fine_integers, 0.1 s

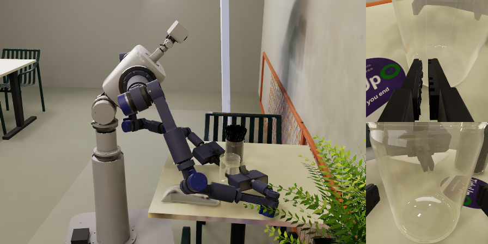R 562 -258 71, -30 94 -14, 95 30 0, 81. L 526 -150 57, 52 -78 -35, -84 -55 -1, 5. Base. Camera 124 -1829 912, 12 93 -34, 99 -12 0
56159,-25772,7109,-10632,-14606,-9252,8097,52640,-15016,5749,19484,-10623,13610,469,0,0,0

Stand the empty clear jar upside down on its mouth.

56082,-25611,7062,-10632,-14606,-9252,8158,52813,-15138,5791,19417,-10554,13649,298,-10,-6,-2
